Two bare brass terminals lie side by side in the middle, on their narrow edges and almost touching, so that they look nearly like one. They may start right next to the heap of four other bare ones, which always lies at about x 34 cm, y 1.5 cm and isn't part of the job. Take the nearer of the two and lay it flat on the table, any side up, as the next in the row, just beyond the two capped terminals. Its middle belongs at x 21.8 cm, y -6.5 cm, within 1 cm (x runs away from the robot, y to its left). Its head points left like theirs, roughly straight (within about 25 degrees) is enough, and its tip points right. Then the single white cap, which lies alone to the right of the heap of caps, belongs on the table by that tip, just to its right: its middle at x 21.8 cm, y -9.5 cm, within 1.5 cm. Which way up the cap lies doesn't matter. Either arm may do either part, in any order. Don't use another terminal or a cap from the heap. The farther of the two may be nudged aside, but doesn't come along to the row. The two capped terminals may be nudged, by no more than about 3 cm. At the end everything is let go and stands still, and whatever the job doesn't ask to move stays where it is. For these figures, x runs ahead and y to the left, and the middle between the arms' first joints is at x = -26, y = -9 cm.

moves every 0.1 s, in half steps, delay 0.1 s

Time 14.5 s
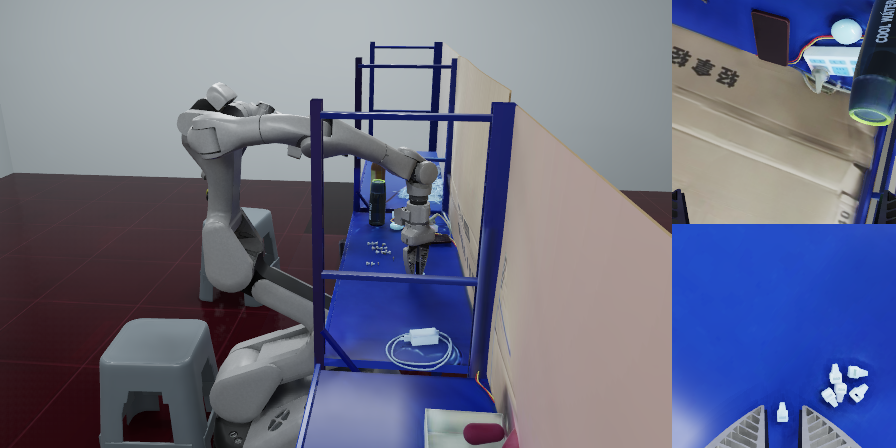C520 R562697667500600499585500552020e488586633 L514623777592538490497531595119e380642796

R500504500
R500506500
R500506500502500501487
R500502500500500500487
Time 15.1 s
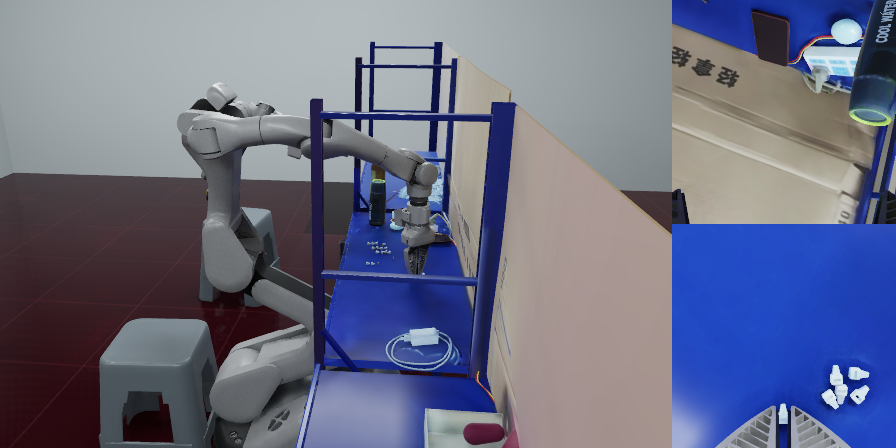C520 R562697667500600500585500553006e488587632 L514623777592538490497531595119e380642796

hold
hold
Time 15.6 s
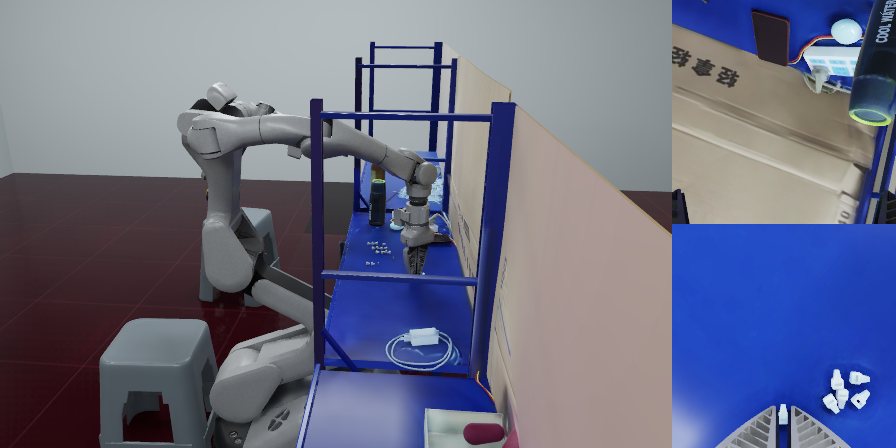C520 R562697668500600500585500553006e488586632 L514623777592538490497531595119e380642796

R504464497
R504474497
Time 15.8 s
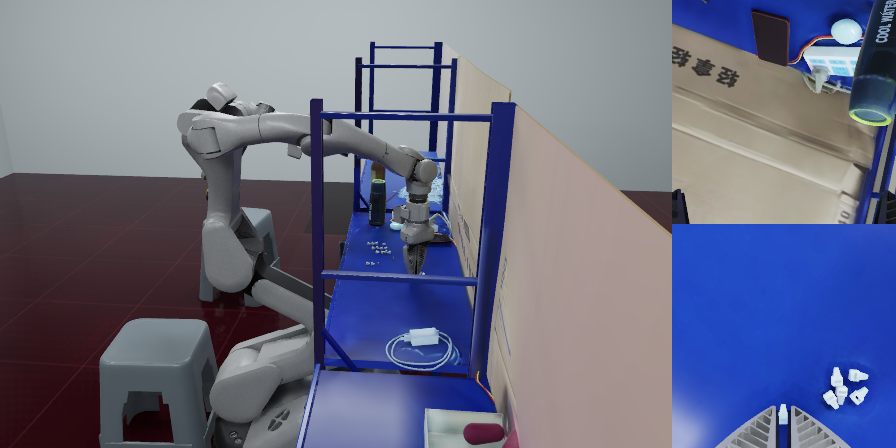C520 R561694667499600500585501553006e488585632 L514623777592538490497531595119e380642796

R504488500
R504494502
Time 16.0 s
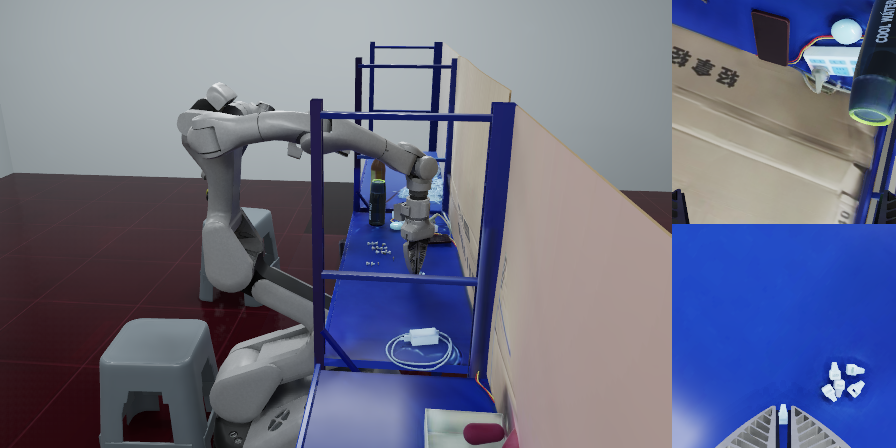C520 R562693667500600500585501553006e488583631 L514623777592538490497531595119e380642796

R504496502
R502496501
R501496503
R501496503
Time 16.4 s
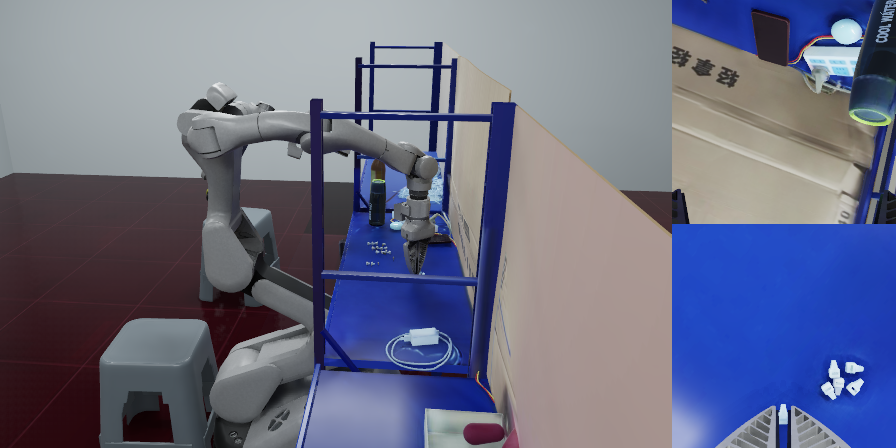C520 R562693667500600500585501553006e488583631 L514623777592538490497531595119e380642796

R502496501
hold
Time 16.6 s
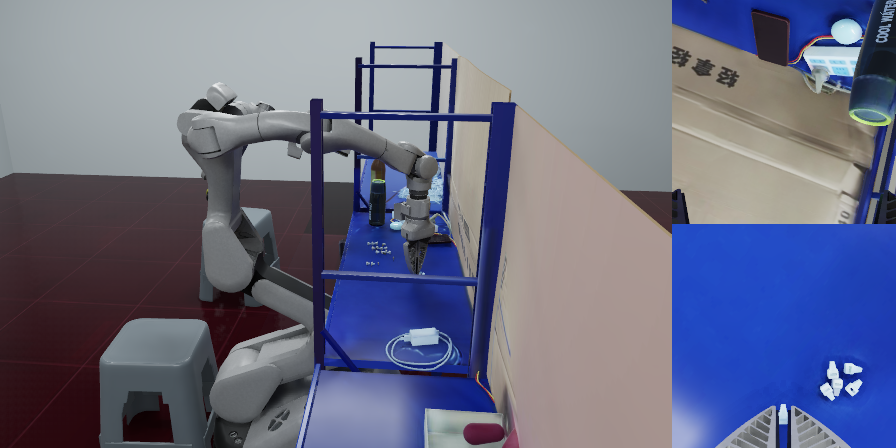C520 R562692667500600500585500553006e488583631 L514623777592538490497531595119e380642796

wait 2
R492500507500504500500
R482498513500508500500
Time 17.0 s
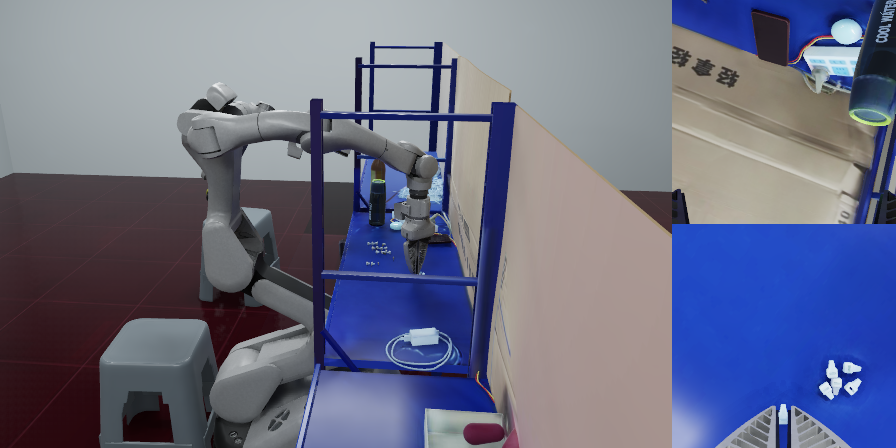C520 R561692668500600500586501552006e488582631 L514623777592538490497531595119e380642796

R460496531500512500500
R441494542500514500500
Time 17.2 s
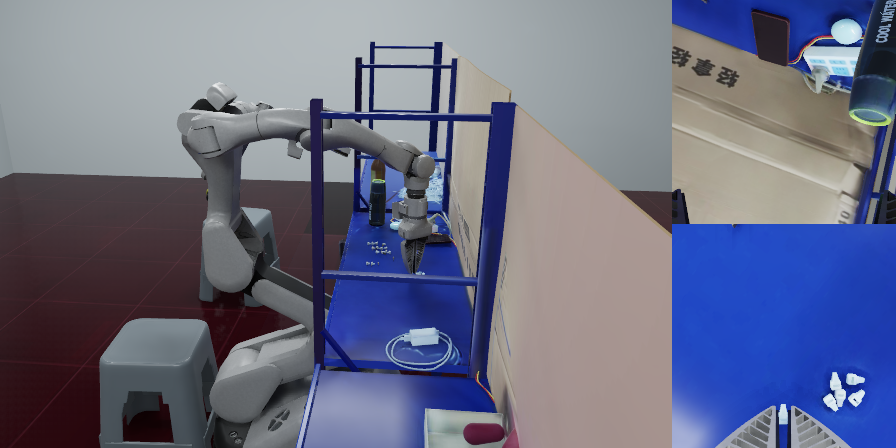C520 R558692671499600500588500548006e488578630 L514623777592538490497531595119e380642796

R429492548498514499500
R429490549498516499500
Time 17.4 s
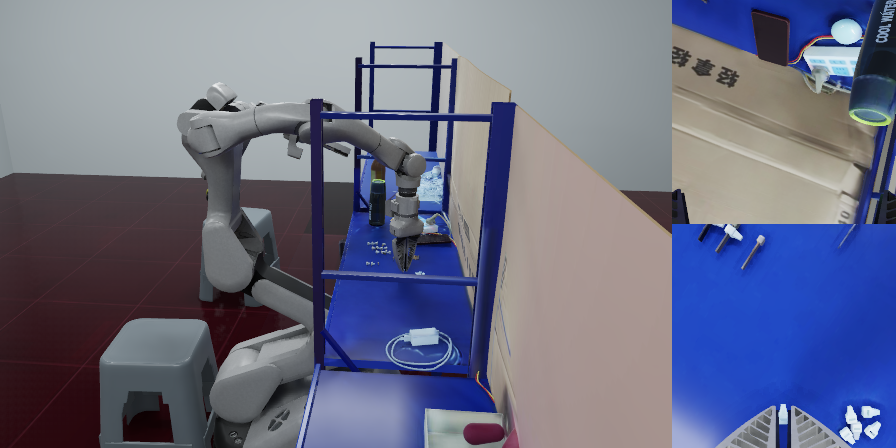C520 R552692675499600500590501544006e487575629 L514623777592538490497531595119e380642796

R435494546498514499500
R440500540498514499500
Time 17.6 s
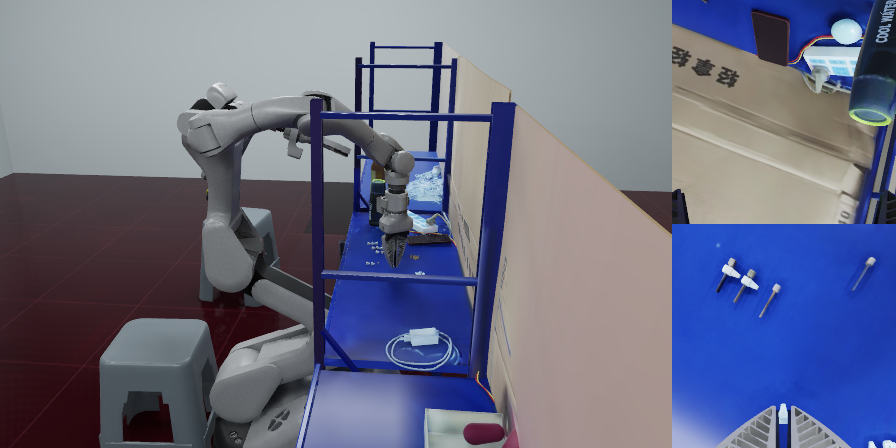C520 R545691680499600500592501539006e487570630 L514623777592538490497531595119e380642796

R450508533498510499500
R457514528498508499500
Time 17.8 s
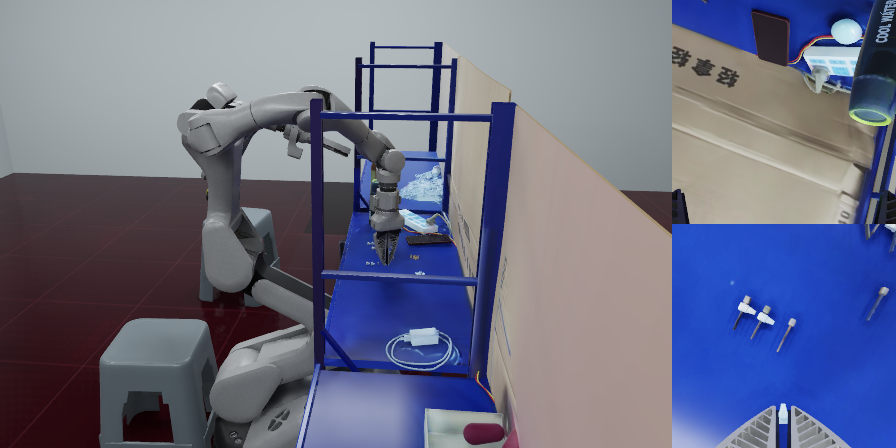C520 R539691684499600500594501534006e487568630 L514623777592538490497531595119e380642796

R473522518
R487528509
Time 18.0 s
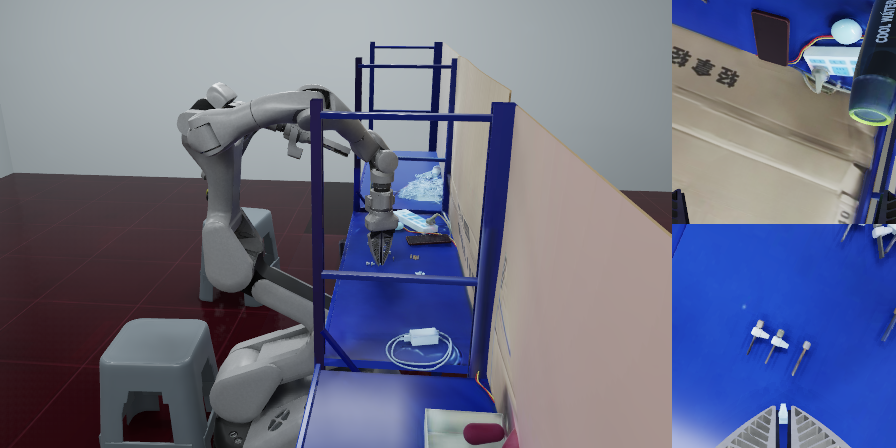C520 R535693687500600500595500532006e487568631 L514623777592538490497531595119e380642796

R493526505e504524497
R495522502e503522495
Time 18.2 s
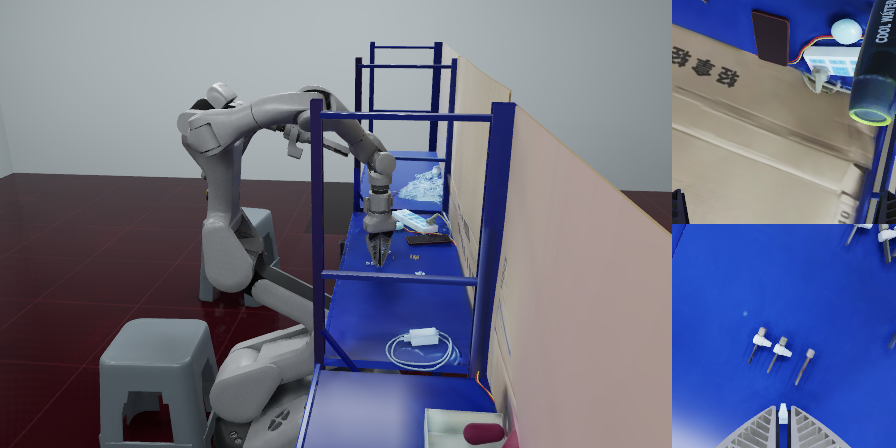C520 R535695688500600500595500532006e487569632 L514623777592538490497531595119e380642796

R496514498
R499508497
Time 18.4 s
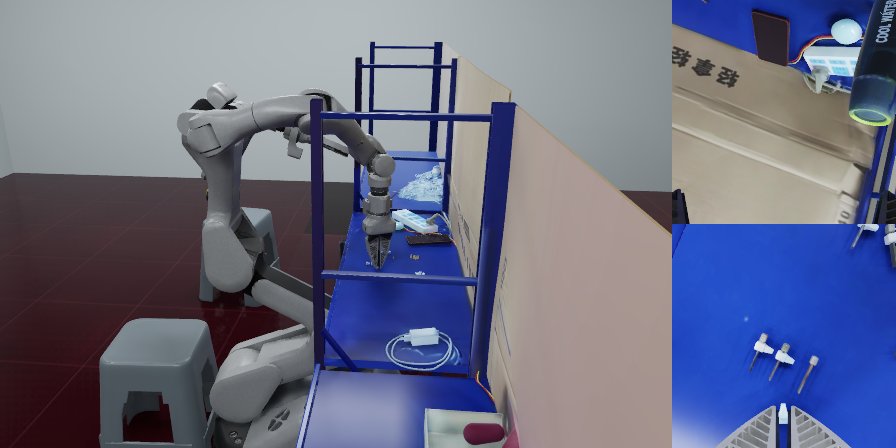C520 R534696688500600500595500532006e487571632 L514623777592538490497531595119e380642796

R502504496500500500506
R501504498500500500506
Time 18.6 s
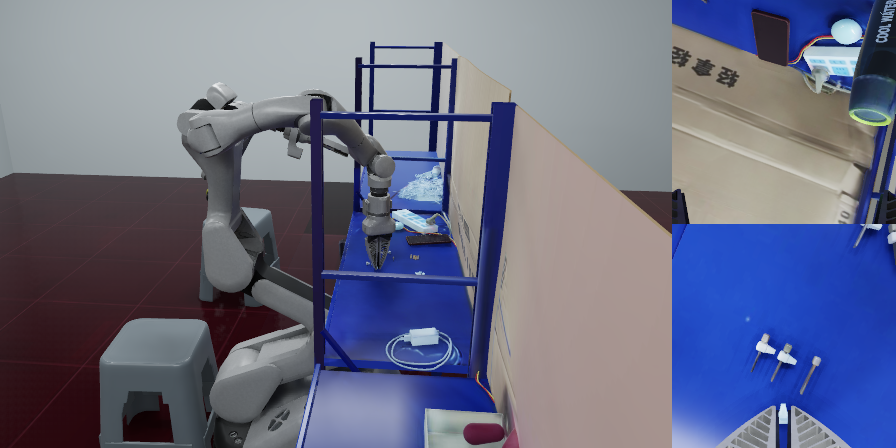C520 R534696687499600500595501531007e487571631 L514623777592538490497531595119e380642796

R501504498
R501504498
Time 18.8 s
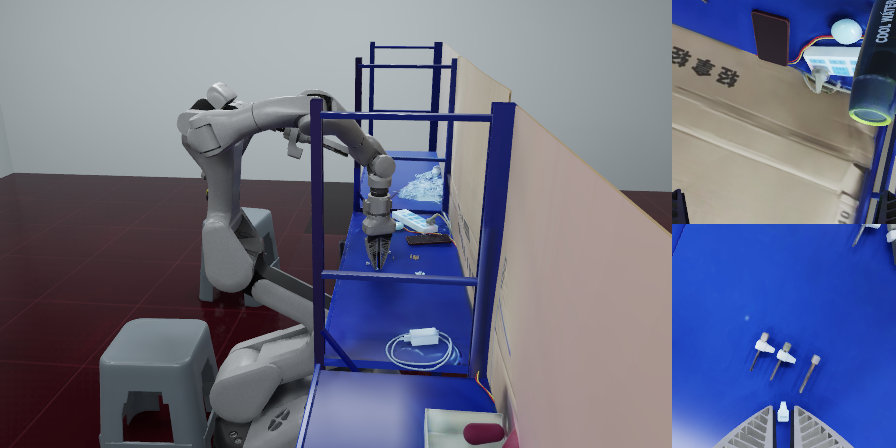C520 R534697687499600500595501531010e487571631 L514623777592538490497531595119e380642796

hold
hold
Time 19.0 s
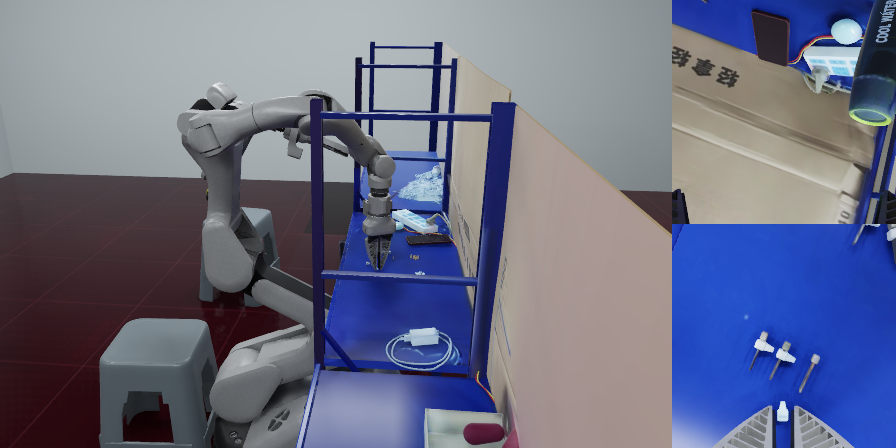C520 R535697687500600500595501531010e487571631 L514623777592538490497531595119e380642796

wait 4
R500492500
R500482500
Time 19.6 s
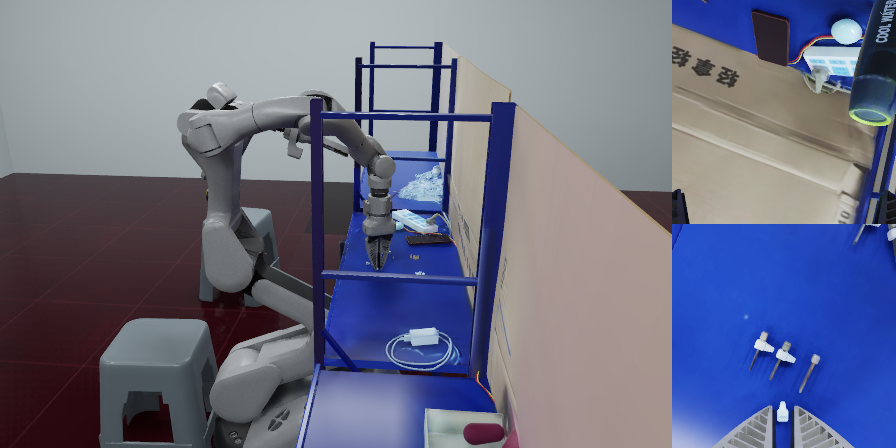C520 R534697687499600500595501532010e487571631 L514623777592538490497531595119e380642796

R503458495501500498529
R504438493501500498529
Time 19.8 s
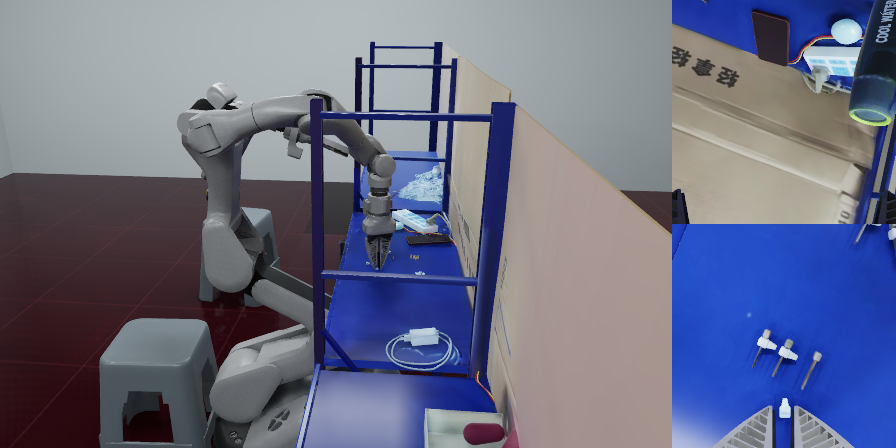C520 R534695687499600499595501532016e487570631 L514623777592538490497531595119e380642796

R510432485501500498517
R514438476
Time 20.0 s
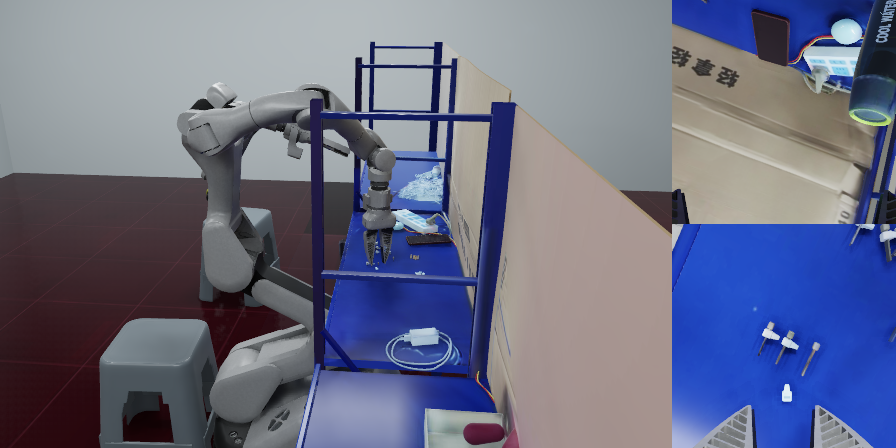C520 R535688685500600499595501532038e486565629 L514623777592538490497531595119e380642796

R512458477
R511476479
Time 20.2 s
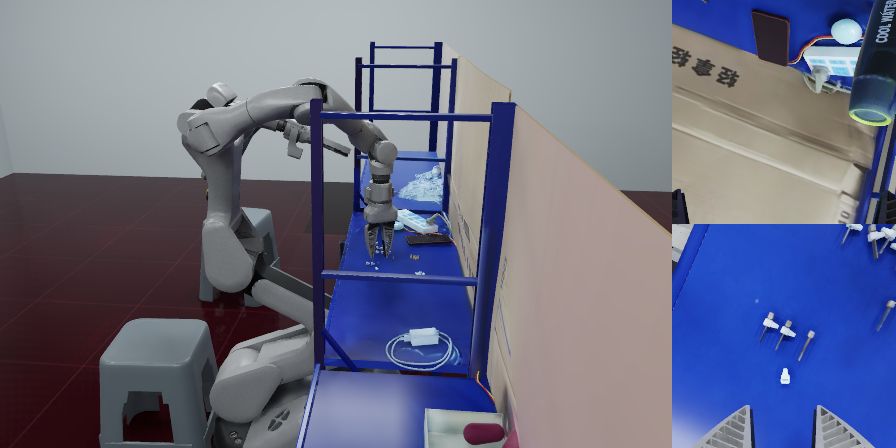C520 R535684684500600500595500532038e485563627 L514623777592538490497531595119e380642796

R504490487
R503494495
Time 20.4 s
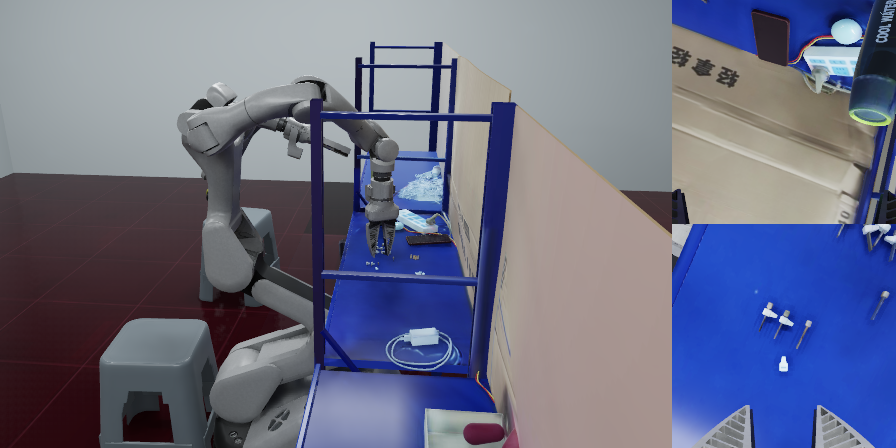C520 R536683682500600500595500532038e484562626 L514623777592538490497531595119e380642796

R502496496
R501498498
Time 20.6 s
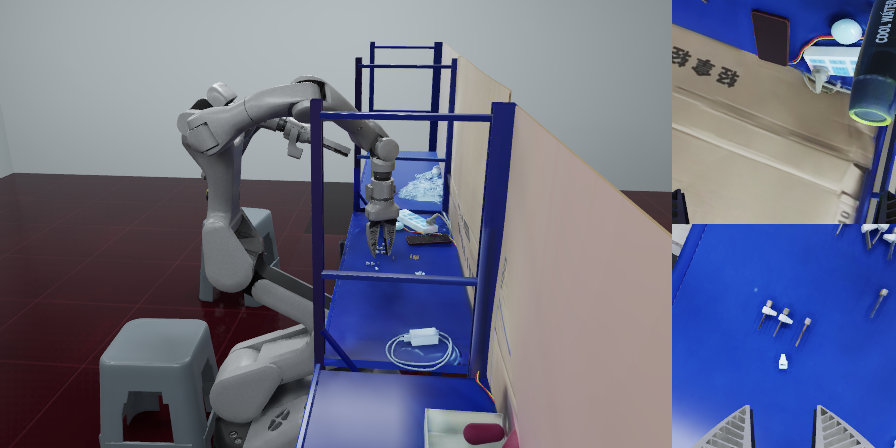C520 R536682682500600500595500532038e484562626 L514623777592538490497531595119e380642796

hold
hold
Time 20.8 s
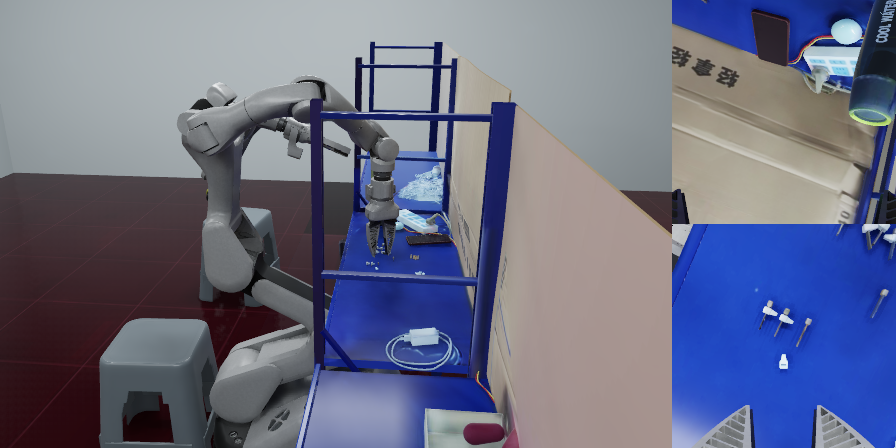C520 R536682682500600500595500532038e484561626 L514623777592538490497531595119e380642796

hold
hold
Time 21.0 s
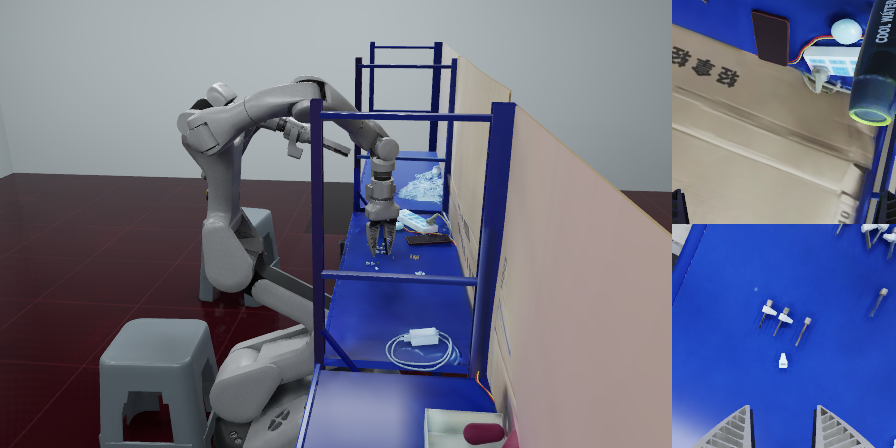C520 R536682682500600500595500532038e484561626 L514623777592538490497531595119e380642796

hold
hold
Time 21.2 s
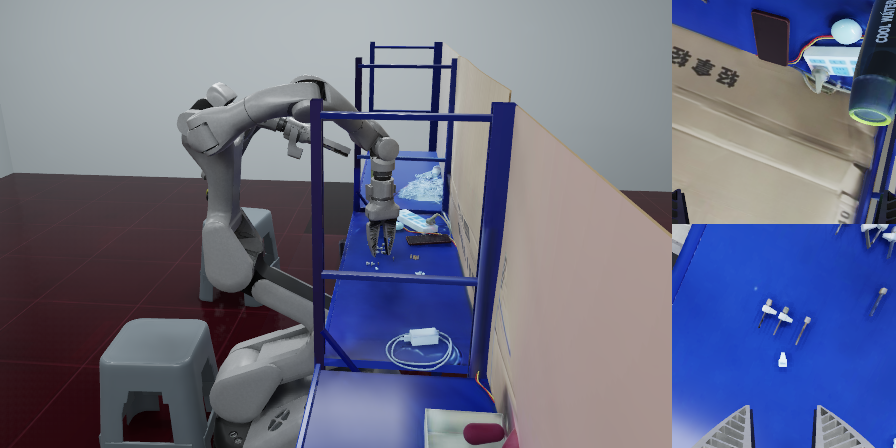C520 R536682681500600500595500532038e484561626 L514623777592538490497531595119e380642796

hold
hold
